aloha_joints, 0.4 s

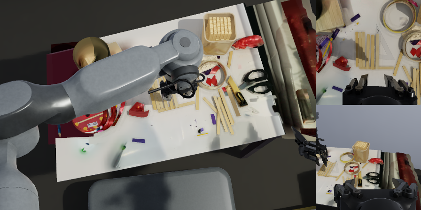R joints 43 -61 -106 137 40 -19 -16, 292 -349 248, 78 18 -60, 24 -97 3, 89. L joints -3 -80 61 -74 -153 17 -79, 432 -65 93, 0 0 -100, 11 -99 0, 40. Camera 121 22 1121, 28 -3 -96, -11 -99 0
[-0.050, -1.401, 1.069, -1.291, -2.664, 0.300, -1.383, 0.44, 0.744, -1.068, -1.852, 2.389, 0.704, -0.332, -0.279, 1.00]

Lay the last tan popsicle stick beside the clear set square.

done
